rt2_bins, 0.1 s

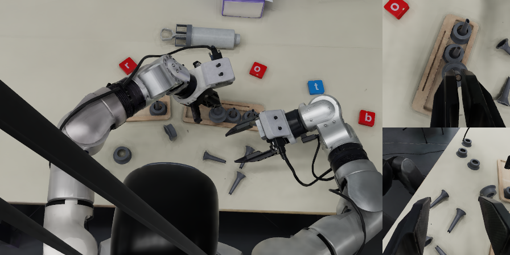R 259 -92 120, -29 87 -40, 91 37 16, 49. L 367 -52 86, 12 -59 -80, -96 -27 5, 6. Camera -77 -31 955, 40 3 -91, 7 -100 0

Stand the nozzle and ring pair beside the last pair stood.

0 128 127 127 127 127 129 101 129 127 126 130 128 129 255
